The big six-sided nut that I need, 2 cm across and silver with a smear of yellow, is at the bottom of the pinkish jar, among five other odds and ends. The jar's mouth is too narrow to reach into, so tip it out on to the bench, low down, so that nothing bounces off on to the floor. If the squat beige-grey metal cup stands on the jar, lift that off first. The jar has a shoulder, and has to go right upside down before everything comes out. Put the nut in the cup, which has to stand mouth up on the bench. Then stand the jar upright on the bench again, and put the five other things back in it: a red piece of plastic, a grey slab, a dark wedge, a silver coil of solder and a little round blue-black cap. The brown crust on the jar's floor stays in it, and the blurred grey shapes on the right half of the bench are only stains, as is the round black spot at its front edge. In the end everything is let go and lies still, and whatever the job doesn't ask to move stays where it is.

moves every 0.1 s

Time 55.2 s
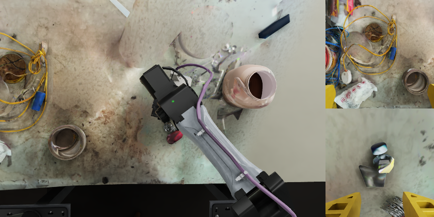C586 R519712251503600496596496471039 L412643245502588548600499498093

R496521507504498503500
R497520506503498503500
R498519505502498502500
R498514505502499502500
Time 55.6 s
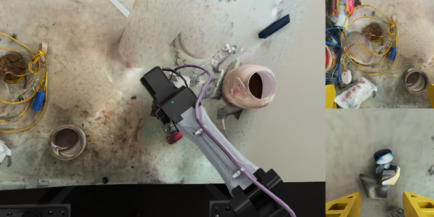C586 R519715251501600497596498472039 L412643245502588548600499498093

R498510504
R498508503
R499507503
R499507503
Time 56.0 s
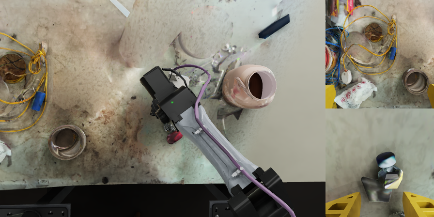C586 R518716252501600498596499472039 L412643245502588548600499498093

R499507502
R500506502
R500505501
R500503501
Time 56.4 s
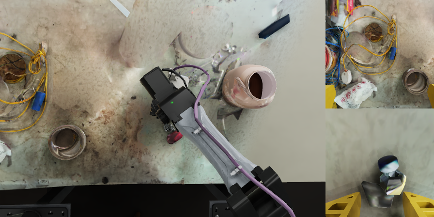C586 R518718252500600499596499473039 L412643245502588548600499498093

hold
hold
hold
hold
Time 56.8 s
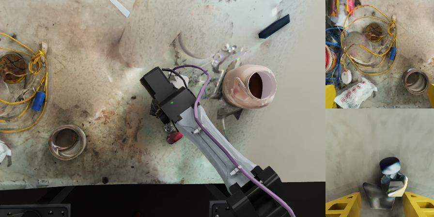C586 R518718252500600499596500473039 L412643245502588548600499498093

R501500499500500499460
R501500499500500499460
R501488500500500499472
R501475500500500500472
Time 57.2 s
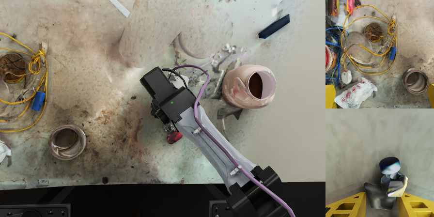C586 R518718252500600499596499473028 L412643245502588548600499498093

R507451499500501500472
R512427499502502501490
R526412496504506503490
R540404493506509504490
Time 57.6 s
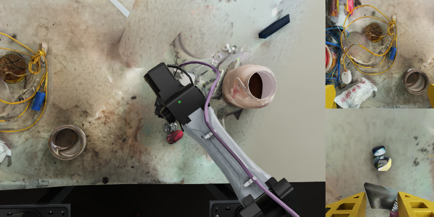C586 R522704252500600500595500470028 L412643245502588548600499498093

R551406489506512504490
R553411487505513503490
R555421488504514502490
R556427490504515502490
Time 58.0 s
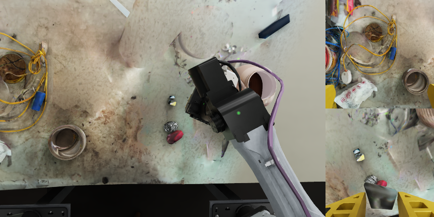C586 R539680253497600506589505456028 L412643245502588548600499498093

R561440497504519501490
R564450503504521501490
R561470512503521501490
R557485519502520501490
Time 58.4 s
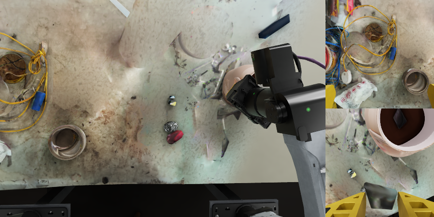C586 R560670258498600510576508435028 L412643245502588548600499498093

R548497523502516500490
R540505526501514500490
R528505522501509500490
R519499521504506500490
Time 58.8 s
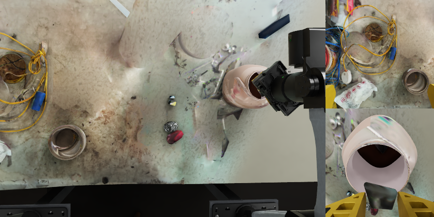C586 R574674264500600506564505424028 L412643245502588548600499498093

R509492515506503500490
R504488511506501500490
R501488508506500500490
R500488508506500500490
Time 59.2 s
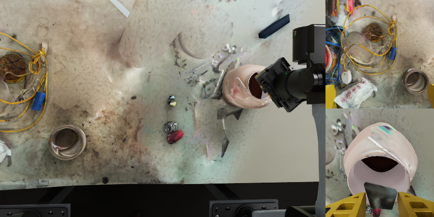C586 R575674265500600507563505423028 L412643245502588548600499498093

R500489507505500500490
R500489507505500500490
R500490506504500500490
R500494503
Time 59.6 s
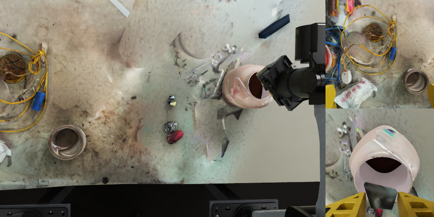C586 R575672267500600509563508423028 L412643245502588548600499498093

R500497501
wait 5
R500502500
R500504500
R500510500
R500517499
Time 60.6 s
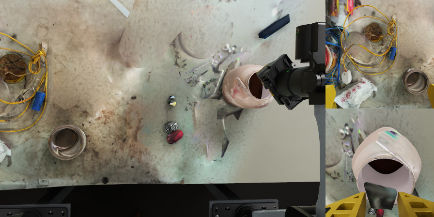C586 R575673267500599510563508423028 L412643245502588548600499498093

R500519497
R500515497
R500506499502501500514
R500501499502501500514
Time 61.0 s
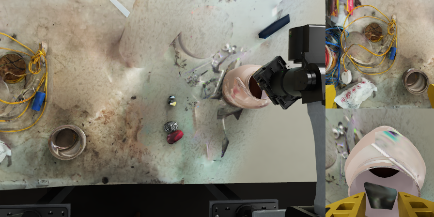C586 R575678267500600509563507423035 L412643245502588548600499498093

R500498498502500500513
R500498496
R500498495
R500498495
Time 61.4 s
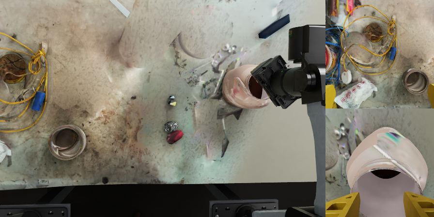C586 R575678268500600510563508423041 L412643245502588548600499498093

R500498496
R500498497
R500487498
R500475499
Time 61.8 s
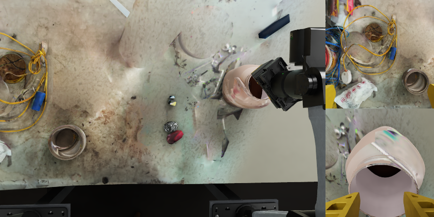C586 R575676267500599511563509423041 L412643245502588548600499498093

R479466497500492500500
R459465492499483499500
R436489483494474498500
R424508478492468498500
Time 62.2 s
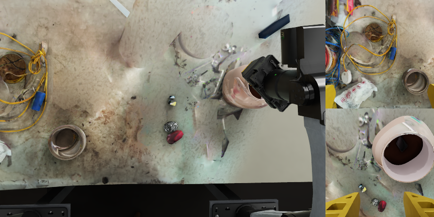C586 R561665267497599517576513436041 L412643245502588548600499498093

R429530480491470497500
R439545483490473496500
R448556489492477496500
R452560497494479497500
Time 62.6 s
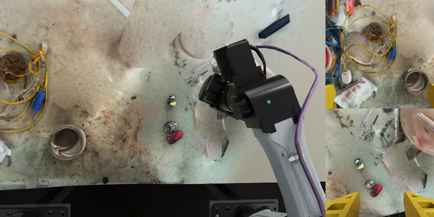C586 R544674259497600508590507457041 L412643245502588548600499498093

R455567500494481497500
R456570502494483497500
R459566502495484497500
R462561501496486497500
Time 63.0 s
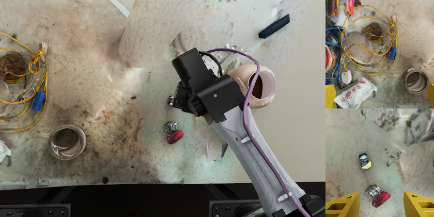C586 R529694257499600502597502476041 L412643245502588548600499498093

R471548501497489498500
R478539500497492498500
R488527501497495498500
R493521500497497498500
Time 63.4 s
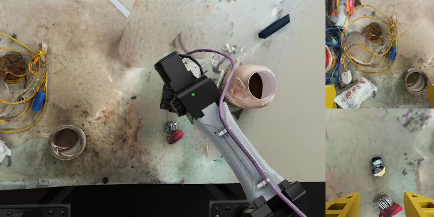C586 R524701258498600502599502483041 L412643245502588548600499498093

R496517498497498498500
R497516497496498498500
R497516496496498498500
R498516495496498497500
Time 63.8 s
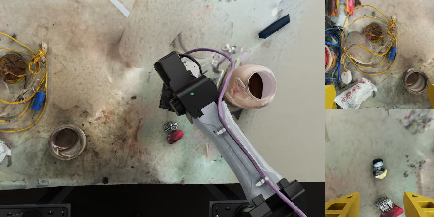C586 R523702258498600502599502484041 L412643245502588548600499498093

R498515496496498497500
R499510497497499498500
R500504498
hold
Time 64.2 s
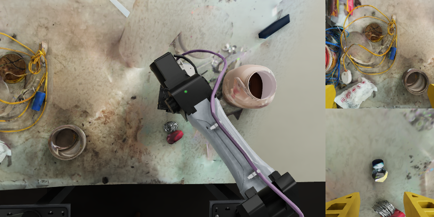C586 R523706257500600499599499485041 L412643245502588548600499498093

hold
R500498500
hold
R500498500
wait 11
R500501501
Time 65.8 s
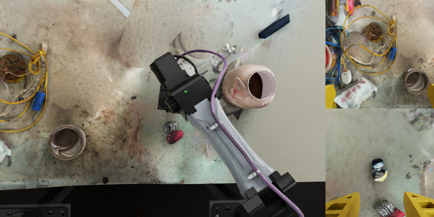C586 R523706257500600499599499485041 L412643245502588548600499498093

R499504501501502500500
R499510501
R498517501501504500500
R498524501501504500500
R499532500500503500500
R499534500
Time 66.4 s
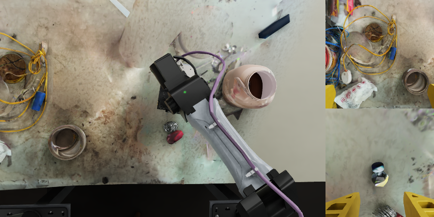C586 R523709257500600499599500483041 L412643245502588548600499498093

R499535501
R498529501
R498524501
R499518501
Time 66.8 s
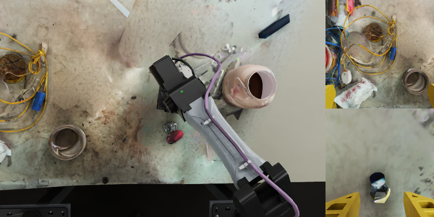C586 R523714257500600499599500483041 L412643245502588548600499498093

R499515500
R500514499
R500514498
R501514498
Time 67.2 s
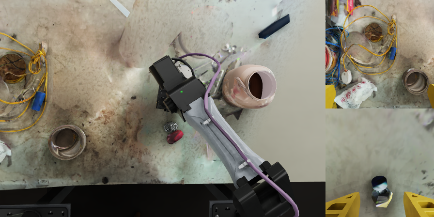C586 R522716258500600499599500483041 L412643245502588548600499498093

R501511498
R500506499
hold
hold
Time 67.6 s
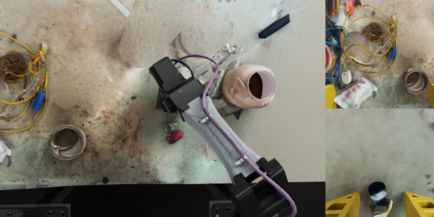C586 R522718257500600499598500482041 L412643245502588548600499498093

hold
hold
hold
R500499499500500500460
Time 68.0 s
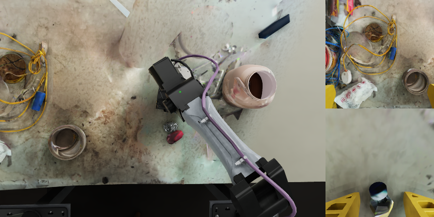C586 R522718257500600499598500482031 L412643245502588548600499498093

R500499499500500500460
R501487499500500500478
R501475499500500500478
R488456495501496501478
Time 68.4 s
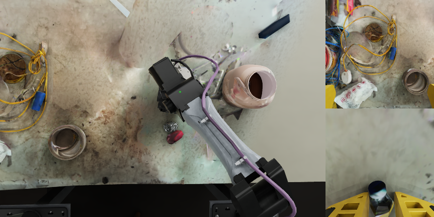C586 R522718257501600498598499482022 L412643245502588548600499498093

R475437492503493502490
R451436485507486505490
R438443476509482507490
R432454470509481508490
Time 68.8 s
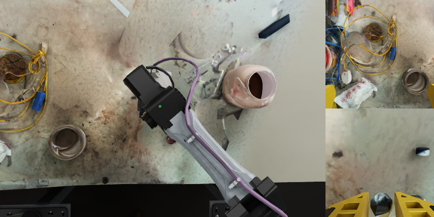C586 R509706253497600502600503495022 L412643245502588548600499498093

R431460472509482508490
R430462478509484510490
R430467481508485510490
R432479480507486509490
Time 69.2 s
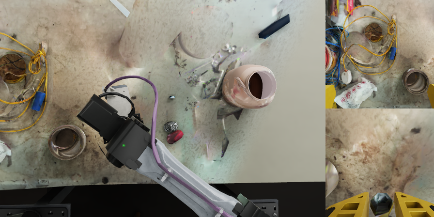C586 R481695242484598511597514519022 L412643245502588548600499498093

R434490478505486507490
R436500478504487506490
R435502481505489508490
R444508484504491508490
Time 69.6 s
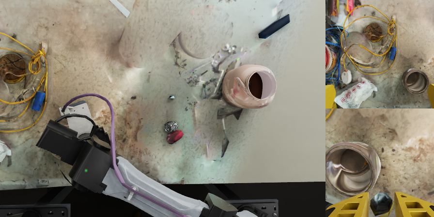C586 R461697233477597511592518534022 L412643245502588548600499498093

R451512488504492508490
R461509495504495508490
R466504501504497508490
R475495505504498508490
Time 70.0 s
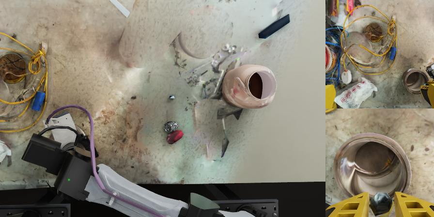C586 R452703228475596511590519540022 L412643245502588548600499498093

R481490507504499508490
R486489508503500507490
R488489507503500506490
R489489507503500505490
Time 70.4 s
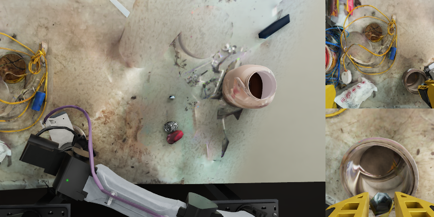C586 R451703228473596511589520540022 L412643245502588548600499498093

R489489507503500505490
R490491506502500505490
R494496504502500503490
R498500503
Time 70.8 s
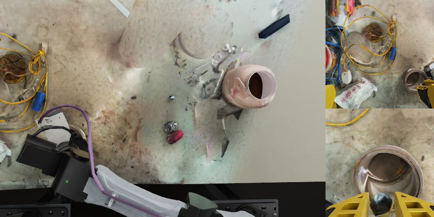C586 R448700229469594513588523541022 L412643245502588548600499498093

R500501502
R501502501
R501502501
R502502501
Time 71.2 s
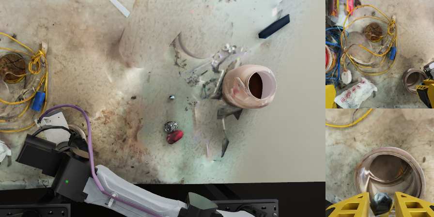C586 R448700230468594513588524541022 L412643245502588548600499498093

R502502501
R502502501
R502502501
R502502500
R502502500
R502502500
R502502501
R502501501
R501501501
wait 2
R500504501502493498490
R498506502504487497490
R494512504509474495490
R490515505512464494490
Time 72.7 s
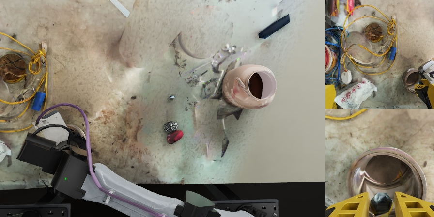C586 R447705230471595512583519553022 L412643245502588548600499498093

R489513505513463496490
R490510505512467497490
R492504504509477500490
R493504504506486501490
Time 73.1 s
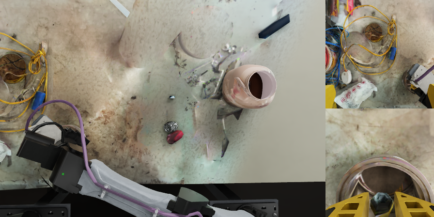C586 R446709231471595512565510575022 L412643245502588548600499498093

R495503503504492501490
R496501502502495501490
R497500501502497501514
R497500501501498501509
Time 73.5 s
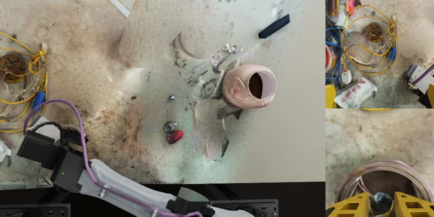C586 R445710231470594513562509578027 L412643245502588548600499498093

R498500501501498500508
hold
hold
R498499500
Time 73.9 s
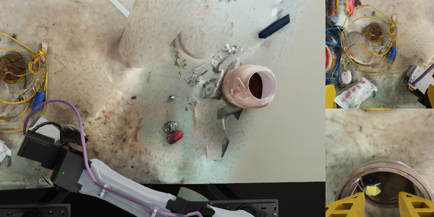C586 R445710231470594513560508579031 L412643245502588548600499498093

R498499500
hold
hold
R501498500
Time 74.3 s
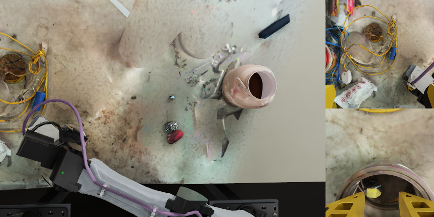C586 R444710231469594513560508579031 L412643245502588548600499498093

R501498500
R501498500
R501498500
hold
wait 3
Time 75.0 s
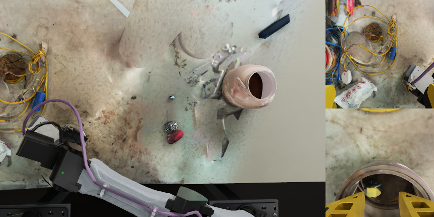C586 R444710231470594513560508579031 L412643245502588548600499498093

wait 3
R500486499500500502500
R502474499
R517455500500503502500
R531439501499505501500
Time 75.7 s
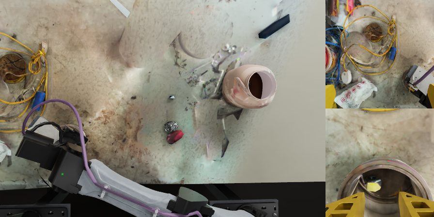C586 R446707231471595513561508579031 L412643245502588548600499498093

R554440503497510498507
R571444507496514496507
R581466507494517494509
R582486506493519492505
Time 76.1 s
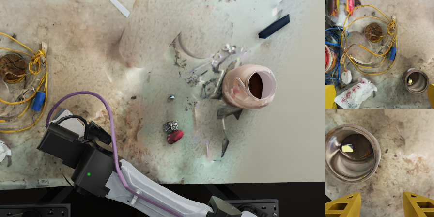C586 R467693234477597512570507571040 L412643245502588548600499498093

R578502504492519492507
R573509502492519493500
R570509503493520494506
R565507504495520496500
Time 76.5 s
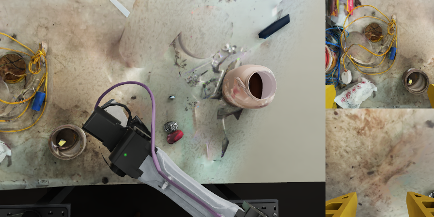C586 R489699236491599506581503559047 L412643245502588548600499498093

R562506505496521498506
R561507505497522498505
R556507505497521498506
R551507505497520498500
